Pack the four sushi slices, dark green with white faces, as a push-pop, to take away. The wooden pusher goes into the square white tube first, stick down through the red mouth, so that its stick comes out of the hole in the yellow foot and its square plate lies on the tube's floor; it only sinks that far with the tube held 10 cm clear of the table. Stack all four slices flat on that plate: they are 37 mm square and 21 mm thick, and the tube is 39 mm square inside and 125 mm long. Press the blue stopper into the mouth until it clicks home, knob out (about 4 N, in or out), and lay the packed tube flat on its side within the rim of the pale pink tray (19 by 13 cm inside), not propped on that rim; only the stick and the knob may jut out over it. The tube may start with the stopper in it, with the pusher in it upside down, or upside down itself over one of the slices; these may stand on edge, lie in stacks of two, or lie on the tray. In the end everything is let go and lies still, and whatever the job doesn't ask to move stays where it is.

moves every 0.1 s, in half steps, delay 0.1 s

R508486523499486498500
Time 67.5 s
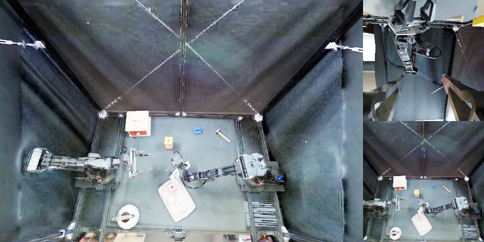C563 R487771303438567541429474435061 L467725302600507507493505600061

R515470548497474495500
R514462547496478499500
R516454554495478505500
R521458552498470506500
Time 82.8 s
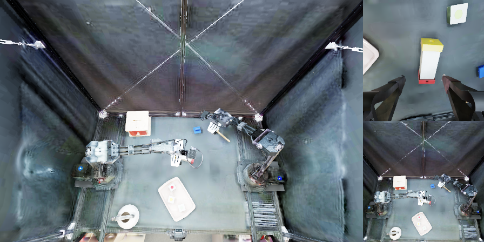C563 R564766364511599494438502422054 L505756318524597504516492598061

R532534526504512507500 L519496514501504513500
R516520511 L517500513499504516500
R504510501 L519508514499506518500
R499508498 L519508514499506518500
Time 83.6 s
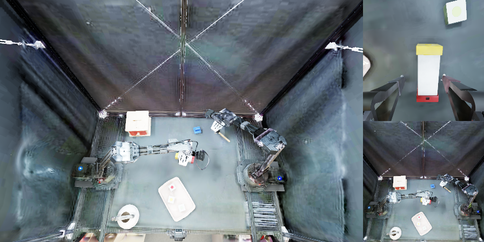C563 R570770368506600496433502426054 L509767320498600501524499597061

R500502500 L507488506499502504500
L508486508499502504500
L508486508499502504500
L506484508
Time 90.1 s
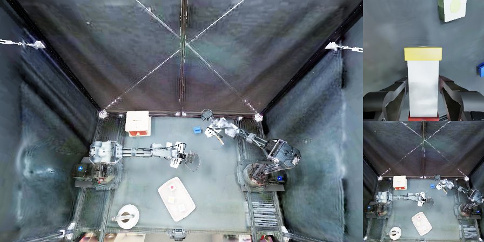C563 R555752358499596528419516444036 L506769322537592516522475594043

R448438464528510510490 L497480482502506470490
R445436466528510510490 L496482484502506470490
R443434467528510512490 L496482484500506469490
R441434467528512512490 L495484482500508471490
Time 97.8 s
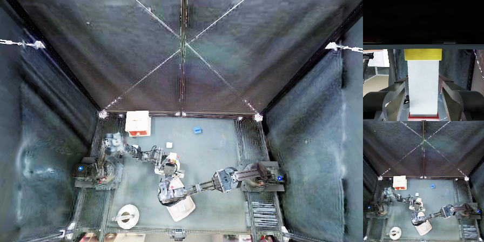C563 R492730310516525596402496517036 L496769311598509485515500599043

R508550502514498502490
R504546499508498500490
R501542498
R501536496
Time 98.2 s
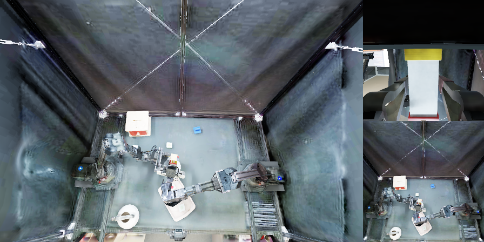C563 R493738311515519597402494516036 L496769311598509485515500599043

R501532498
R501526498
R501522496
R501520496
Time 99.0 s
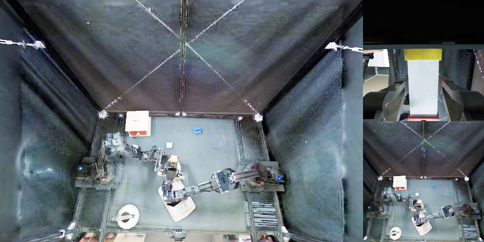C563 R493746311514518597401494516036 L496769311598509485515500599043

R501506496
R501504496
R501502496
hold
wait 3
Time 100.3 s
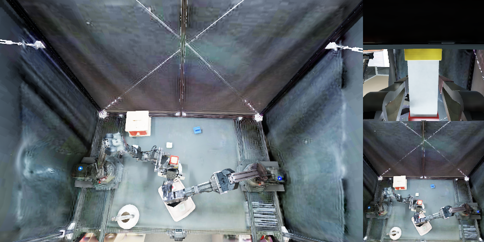C563 R493747311515518597401494516053 L496769311598509485515500599043

R496442507485498502500
R494422513470498504500
R491416524458498509500
R490426537456498510500
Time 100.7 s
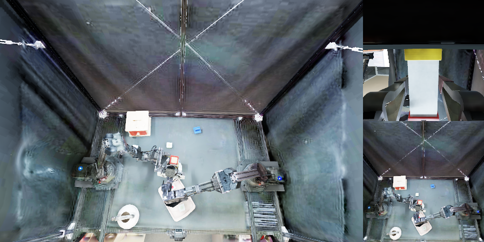C563 R493742310514528595401500515053 L496769311598509485515500599043

R489444547456498510500
R490450551453500512500
R488462551454500510500
R486466550456498510500
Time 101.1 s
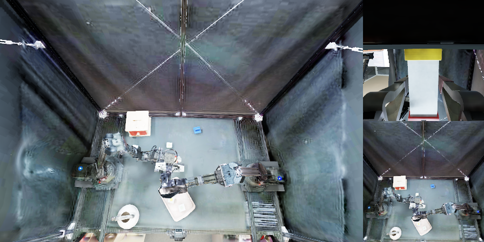C563 R491737317513552584401502514053 L496769311598509485515500599043

R486476550456498510500
R485480552455498512500
R485486552455498512500
R485494554455498512500
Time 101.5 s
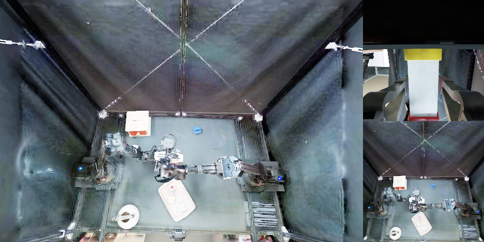C563 R489738324512574567401505512053 L496769311598509485515500599043

R485506554456498510500
R483522551456498508500
R484542549457498506500
R484552548457498506500
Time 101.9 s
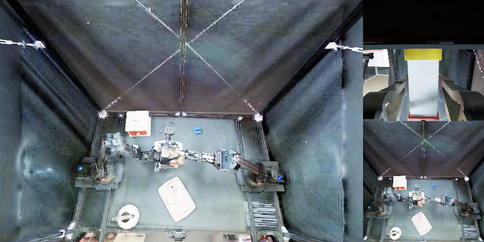C563 R487741332508589544401505509053 L496769311598509485515500599043

R486560544459498507500
R486566542462498508500
R489550530471498506500
R489552524475498507500
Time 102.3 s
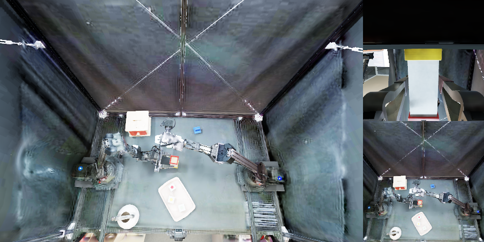C563 R486753338507597521400506507053 L496769311598509485515500599043

R488560520476500506500
R491566518476498506500
R495548519482500503500
R496534520488502505500
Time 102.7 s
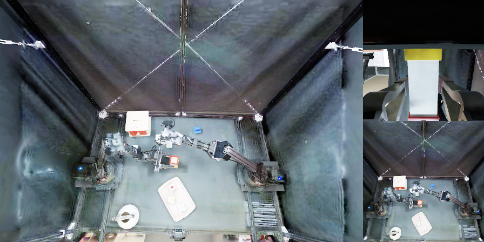C563 R485764340506600507400505505053 L496769311598509485515500599043

R497536512491500504500
R495532509493498504500
R498530508493500504500
R499524510493500502500
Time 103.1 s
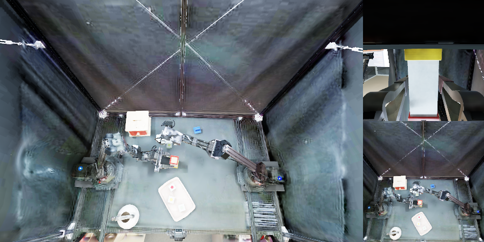C563 R484771340505600501400505504053 L496769311598509485515500599043

R499520510495500503500
R501516513
R499514512497502503500
R499510510495502503500
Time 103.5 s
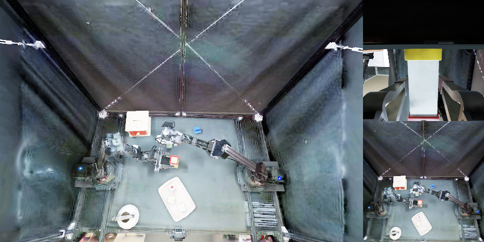C563 R484775341505600499400505504053 L496769311598509485515500599043

R499514510495500503500
R499506512
R499500512
R499498510
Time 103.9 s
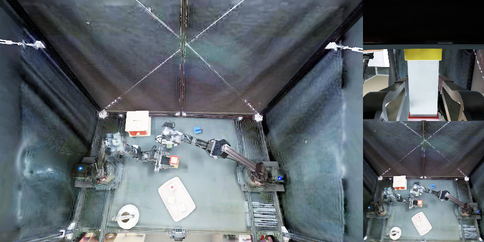C563 R484777341504600497400505503053 L496769311598509485515500599043

R501498511
R501498511
R501498511
R500496508
R499496504
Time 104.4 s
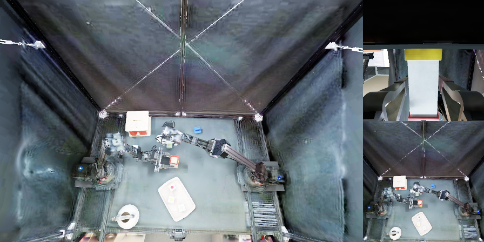C563 R484778342504600497400504504053 L496769311598509485515500599043

R498496501
R498496499
R499496498
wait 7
R498504501
R496510499
R497514503499502502500
R496520501
R498522501
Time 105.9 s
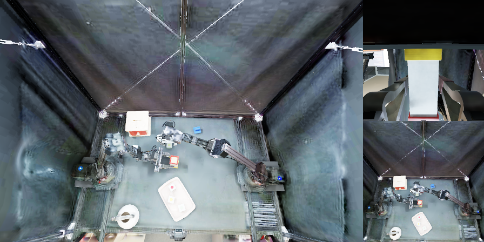C563 R484778342503600497400503504053 L496769311598509485515500599043

R498524499
R499522502
R500518500
R501516502
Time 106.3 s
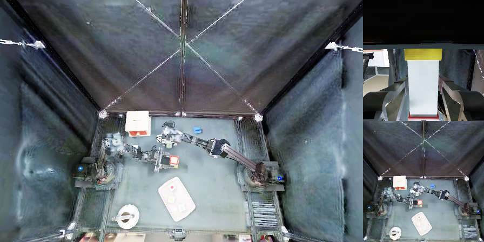C563 R483779342502600497400502504053 L496769311598509485515500599043

R501514502
R500514500
R500514500
R501512502
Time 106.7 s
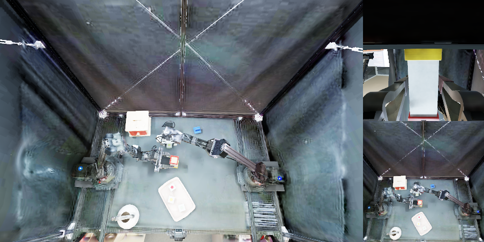C563 R483780342502600496400503504053 L496769311598509485515500599043

R500506500
hold
R498496501
R497496503
R499498502
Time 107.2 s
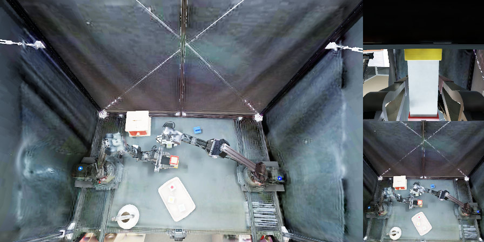C563 R483782342503600496400503504053 L496769311598509485515500599043

hold
hold
hold
hold
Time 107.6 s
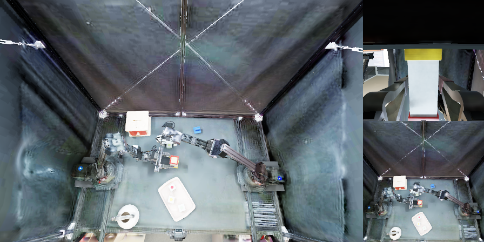C563 R483781342503600496400503504053 L496769311598509485515500599043

R502498501500502500460
R500498500500502500460
R500498500500500500460
R500496500500500500465
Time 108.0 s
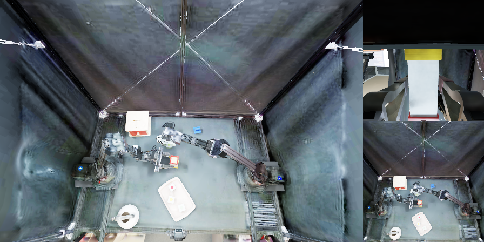C563 R483782342503600496400503505036 L496769311598509485515500599043

R500496500500500500465
R498496501499500502465
R498482499
R498470501
R497458503
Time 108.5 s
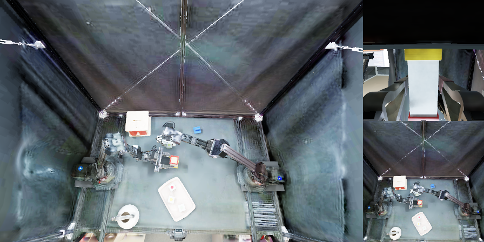C563 R484781342504600496400504505036 L496769311598509485515500599043

R495454503
R498426491501502502490
R502400480501504502490
R505374460503506505490
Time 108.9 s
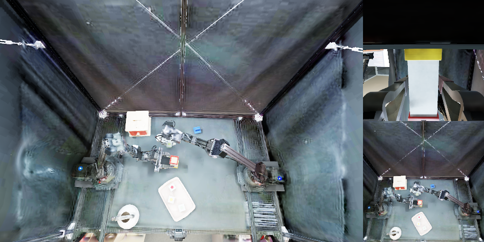C563 R484774341505600495400505506036 L496769311598509485515500599043

R510368444503506505490
R514378423501504504490
R521394412501504502490
R525408405501506502490
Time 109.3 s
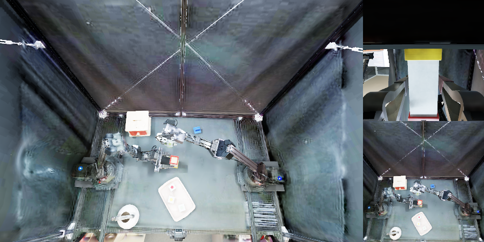C563 R487754333503600496401504511036 L496769311598509485515500599043

R529422398500504500490
R522456421500504500490
R515486448
R509504467
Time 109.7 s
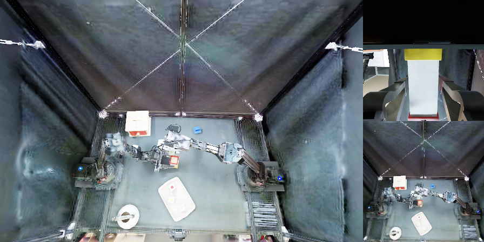C563 R490743318503600496401503515036 L496769311598509485515500599043

R508506479
R505504481
R505504476499500502490
R505504476
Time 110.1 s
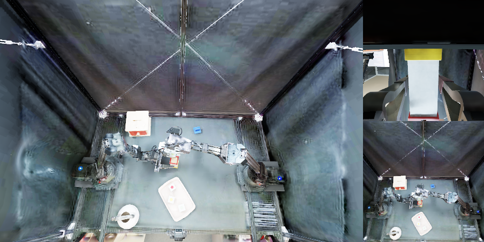C563 R492745316503600496401504516036 L496769311598509485515500599043

R505504476
R504502485
R501498488
R499496489
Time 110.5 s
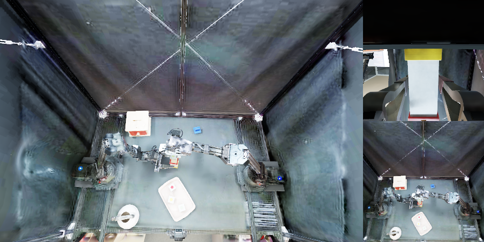C563 R492746314502600496401503516036 L496769311598509485515500599043

R500496492
R500496492
R500496492
R500496494
R500500494
hold
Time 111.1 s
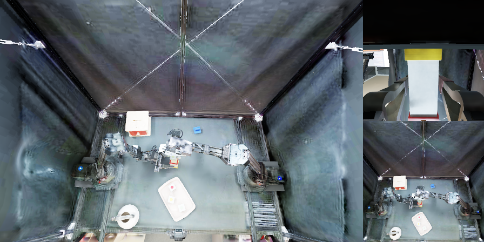C563 R492746313502600496401503516036 L496769311598509485515500599043

hold
hold
hold
R502506492502502499490
R504510487
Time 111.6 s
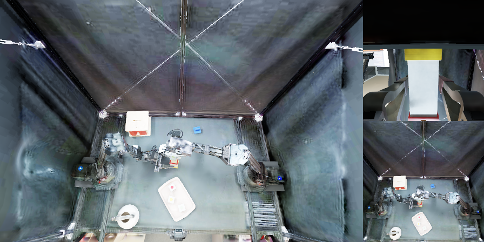C563 R493746313502600496401503516036 L496769311598509485515500599043

R505512483
R504510487
R503512497
R500514500
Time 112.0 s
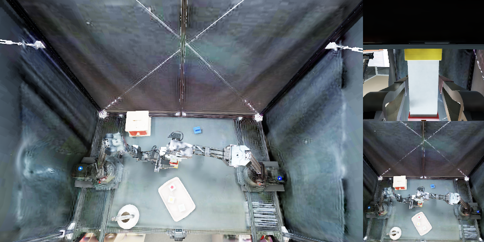C563 R493748310502600496401503516036 L496769311598509485515500599043

R501518502
R501516502
R501510504
R501504502
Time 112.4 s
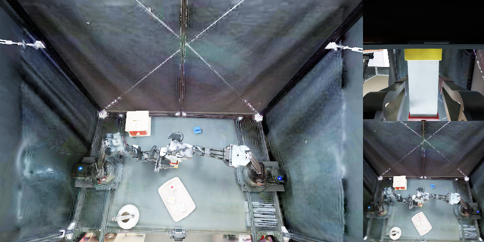C563 R493750310502600496401503517036 L496769311598509485515500599043

hold
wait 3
R500498500500500500519
R502500501501500498519
R500484500500500500516
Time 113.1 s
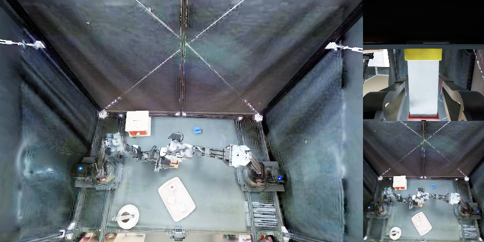C563 R493750310502600497401503517044 L496769311598509485515500599043

R499468502
R495454488495514505500
R492448477492526508500
R491470458488534511500
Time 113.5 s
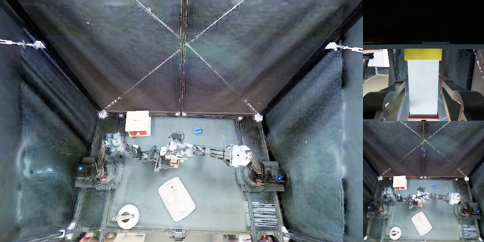C563 R494746309503600495403504522053 L496769311598509485515500599043

R491490443487536511500
R492518433485536510500
R494538427485536508500
R493550429485534508500
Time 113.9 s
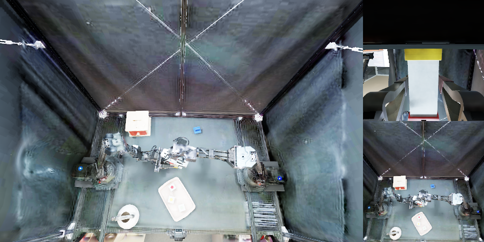C563 R493745300494599489410500544053 L496769311598509485515500599043

R495554430485534508500
R495542451490524506500
R497546453490522506500
R497552451490526506500
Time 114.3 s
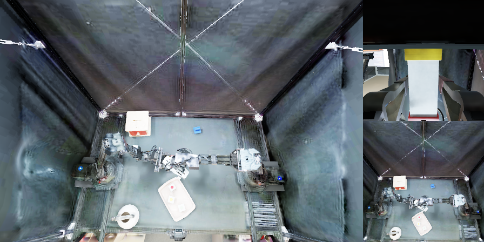C563 R492753290486598484420499561053 L496769311598509485515500599043

R496550455490524506500
R497556453491522504500
R497558458490524506500
R498560462491524504500
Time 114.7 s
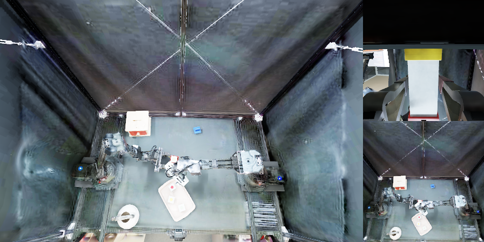C563 R491761282480596482431499572053 L496769311598509485515500599043

R499542475493514502500
R501540484496512501500
R501544490494512498500
R501546488494512498500
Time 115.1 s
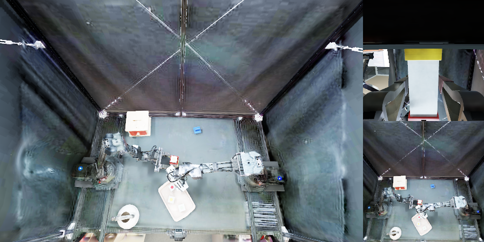C563 R491766278475595481439499579053 L496769311598509485515500599043

R501546488494510498500
R503548488497508497500
R507546491497506495500
R505544491497506495500
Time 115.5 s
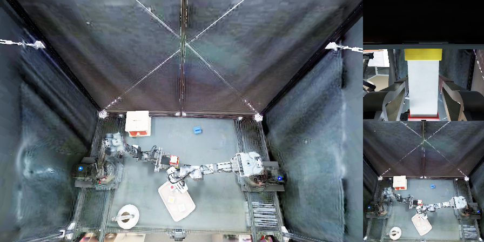C563 R490769276471594481443500582053 L496769311598509485515500599043

R506546493497506495500
R506546493497506495500
R505540495497506495500
R507536496498504493500
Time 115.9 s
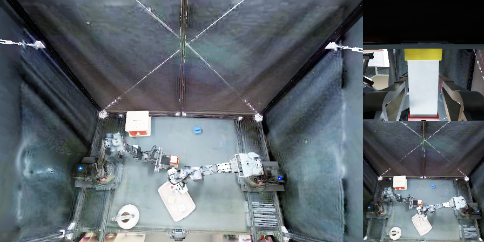C563 R490772276470593481446500584053 L496769311598509485515500599043

R505530497498502493500
R507530496498500493500
R507530498498500493500
R505526497
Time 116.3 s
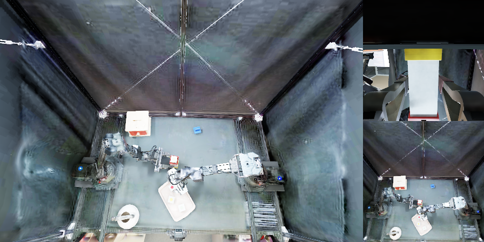C563 R490773275470593480447501585053 L496769311598509485515500599043

R504520499
R502512501
R502508501
hold
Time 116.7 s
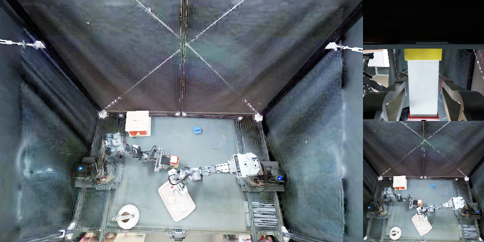C563 R491776275472594480447502585053 L496769311598509485515500599043

hold
hold
R499506502502502501495
R500512500502502501495
R502518499
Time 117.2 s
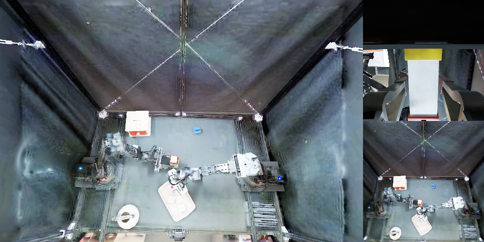C563 R491777275472594480447502585051 L496769311598509485515500599043

R501516496
R501518496
R501514496
R501508496
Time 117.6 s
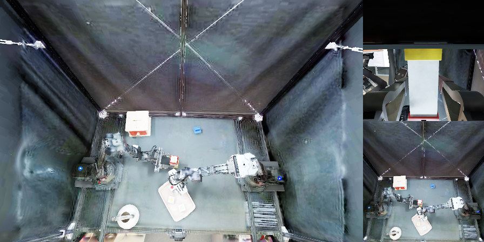C563 R491780275472594481447502585049 L496769311598509485515500599043

R502504494
R502502494
R502502494
R501500496
hold
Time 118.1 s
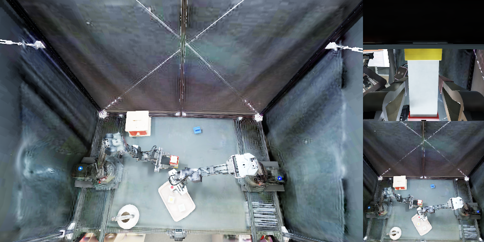C563 R491780275472594481448502585049 L496769311598509485515500599043

hold
hold
hold
R500500500500500500460
R500500500500500500460
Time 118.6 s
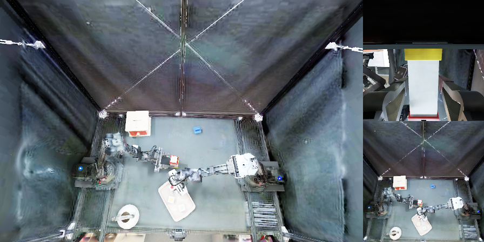C563 R491780275472594481447502585043 L496769311598509485515500599043

R502502501500500500465
R500502500500500500465
R500500500500500500465
R500486500 L499492498
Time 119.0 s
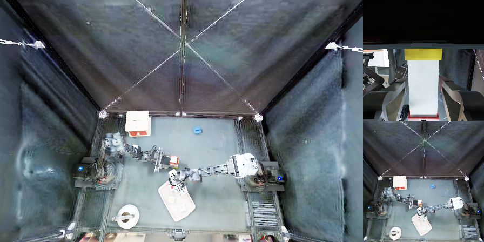C563 R491781275472594481447502585036 L496769311598509485515500599043

R500474500 L501486498
R499460502 L500476500
R496450499 L499472498
R492422508498490506490 L497474497
R487402515498480508490 L496478499
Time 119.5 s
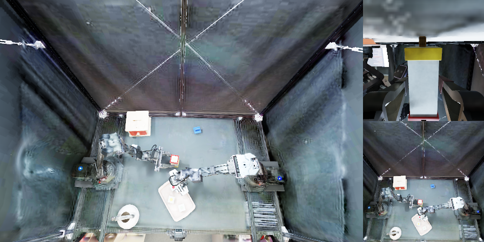C563 R493778275475595481446503584036 L496765311599509485515499599043

R487392523498474508490 L496482499
R489394540498474508490 L496490499
R490394549500472508490 L497496497
R492400552500472506490 L496498499
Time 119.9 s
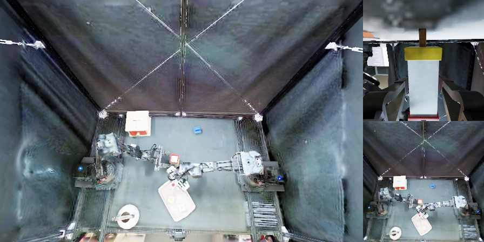C563 R493765278479595475433504574036 L496763311599509485515499599043

R490402556498472506490 L496498499
R494402557498470508490 L497496497
R494410557498472508490 L497498497
R495416561500472506490
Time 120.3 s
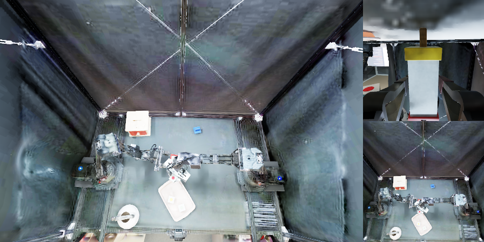C563 R493753286484594471420505559036 L496763311599509485515500599043

R497420563500468506490
R498438558499474504490
R500454560499474502490
R498462558499474502490
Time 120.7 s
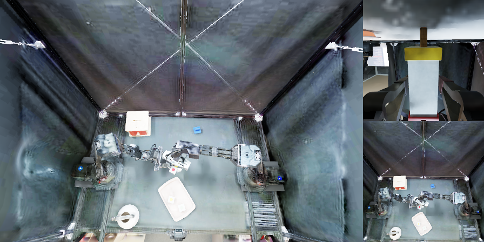C563 R493742295489594467410504543036 L496763311599509485515500599043

R497466553499476502490
R499474539499484502490
R499484533501486504490
R498494530501486504490
